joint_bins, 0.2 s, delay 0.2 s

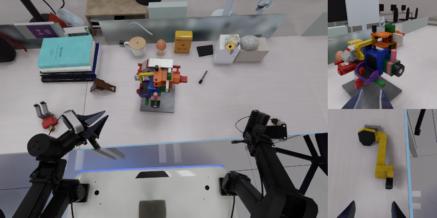R joints -18 67 26 -11 28 69, 233 -479 62, 33 -64 -69, -91 -1 -42, 38. L joints -2 39 17 23 46 -1, 245 161 249, 64 -77 1, -77 -64 0, 19. Camera 32 -29 793, 39 -3 -92, -4 -100 1

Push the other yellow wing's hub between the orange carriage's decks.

127 128 128 128 127 128 114 128 128 128 128 128 128 50
